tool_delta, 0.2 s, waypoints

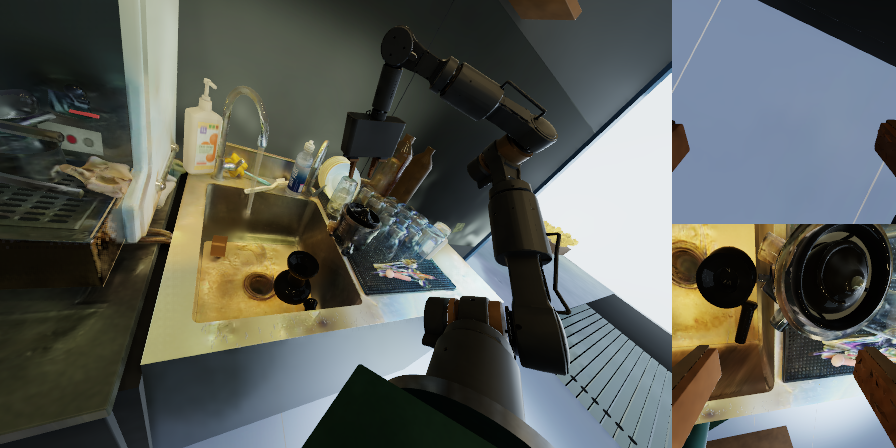R 156 182 577, 22 97 13, 89 -25 37, 51. L -401 899 -263, -35 90 27, 66 3 75, 72. Base. Head -55 45. Camera 457, 23 52 82, 91 -41 0

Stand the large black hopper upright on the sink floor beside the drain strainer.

R519495533490507496499 L500500500 B500500500 E500500
